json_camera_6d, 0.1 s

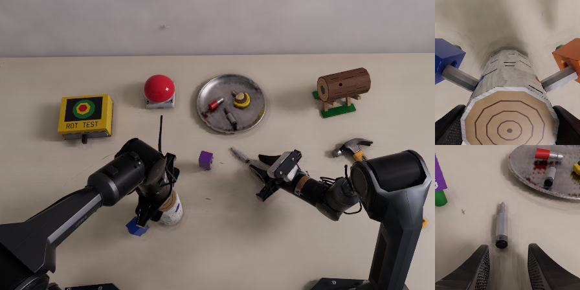R 109 50 918, -68 -36 64, 66 -68 32, 31. L -127 122 784, 1 44 90, 34 -85 41, 70. Camera 876, 0 -43 -90
{"right": {"position": [0.109, 0.050, 0.918], "rotation": [-0.316, -0.644, -0.697, 0.661, -0.676, 0.325], "gripper": 0.031}, "left": {"position": [-0.127, 0.122, 0.784], "rotation": [-0.942, -0.298, 0.154, 0.335, -0.849, 0.408], "gripper": 0.070}}

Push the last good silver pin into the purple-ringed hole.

{"right": {"position": [0.104, 0.047, 0.918], "rotation": [-0.308, -0.634, -0.709, 0.659, -0.680, 0.322], "gripper": 0.030}, "left": {"position": [-0.127, 0.122, 0.784], "rotation": [-0.942, -0.298, 0.154, 0.335, -0.849, 0.408], "gripper": 0.050}}
